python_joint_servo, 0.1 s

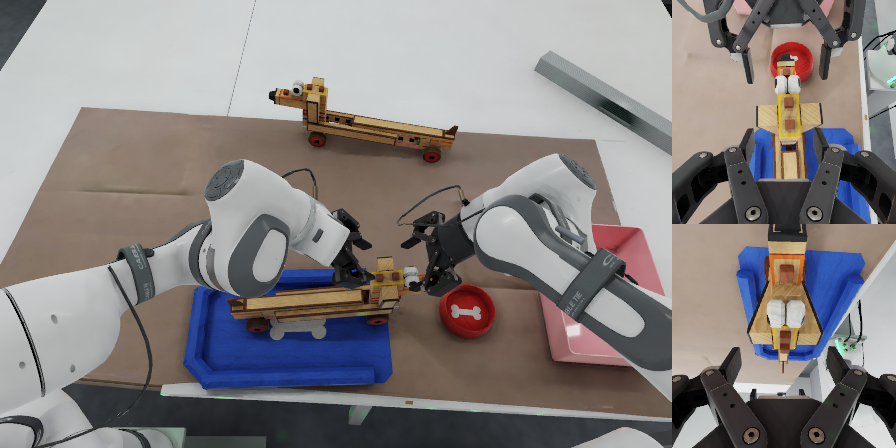R joints 32 -28 -10 -143 34 121 89, 355 -132 229, -8 54 -84, -99 -15 -1, 87. L joints -44 -16 -7 -134 -41 144 65, 351 -52 252, 7 -62 -78, -100 -9 -1, 62. Camera 0 -1 975, 51 1 -86, 6 -100 2
right.servo_j([0.558, -0.483, -0.179, -2.496, 0.585, 2.105, 1.558])
right.gripper.move(0.087)
left.servo_j([-0.768, -0.280, -0.119, -2.338, -0.718, 2.508, 1.132])
left.gripper.move(0.062)

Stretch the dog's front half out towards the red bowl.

right.servo_j([0.579, -0.457, -0.108, -2.467, 0.571, 2.142, 1.668])
right.gripper.move(0.088)
left.servo_j([-0.716, -0.414, -0.112, -2.437, -0.618, 2.418, 1.061])
